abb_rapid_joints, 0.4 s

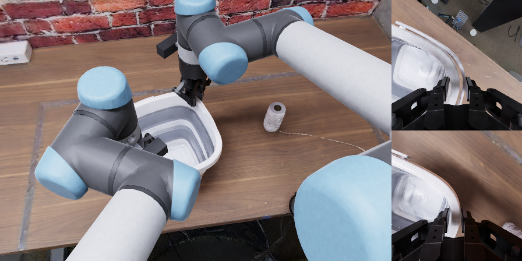R joints -166 -71 90 -109 -90 338, 559 26 199, 0 0 -100, 59 -81 0, 19. L joints -209 -106 126 -110 -90 115, 371 194 199, 0 0 -100, -59 81 0, 26. Camera 22 110 875, 54 -9 -84, -16 -99 0
T_ROB_R: MoveAbsJ [-166.1,-71.1,90.1,-109.0,-90.0,337.7], vmax, fine, tool0;
T_ROB_R: g_MoveTo 18.6;
T_ROB_L: MoveAbsJ [-209.4,-106.1,126.2,-110.1,-90.1,114.6], vmax, fine, tool0;
T_ROB_L: g_MoveTo 26.1;

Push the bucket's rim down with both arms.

T_ROB_R: MoveAbsJ [-166.1,-69.4,93.2,-113.8,-90.0,337.7], vmax, fine, tool0;
T_ROB_R: g_MoveTo 14.8;
T_ROB_L: MoveAbsJ [-209.4,-103.7,130.1,-116.3,-90.2,114.6], vmax, fine, tool0;
T_ROB_L: g_MoveTo 22.8;
